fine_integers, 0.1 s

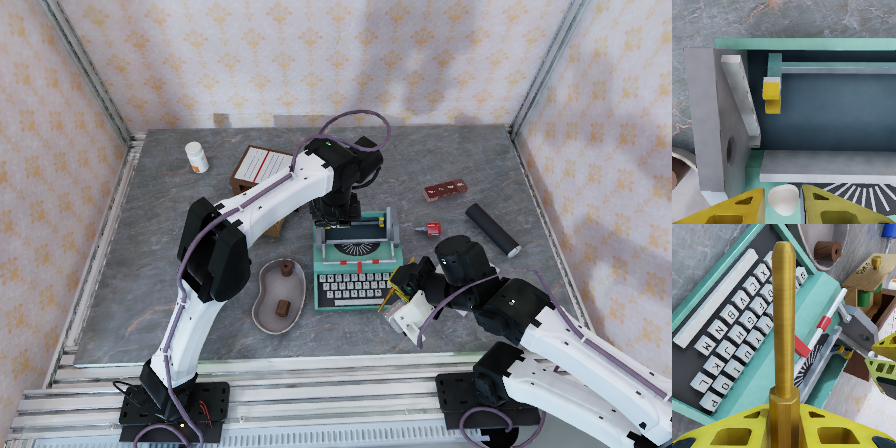R 176 -126 152, 45 60 -66, 39 53 75, 9. L 334 -11 132, 18 2 -98, 2 -100 -1, 11. Camera -161 14 866, 56 -3 -83, -4 -100 1
17583,-12595,15190,8259,25111,11336,925,33398,-1106,13238,-31133,-215,-2819,1108

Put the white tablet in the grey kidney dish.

17587,-12592,15197,8258,25108,11340,0,29946,2207,14798,-31475,142,-1953,800
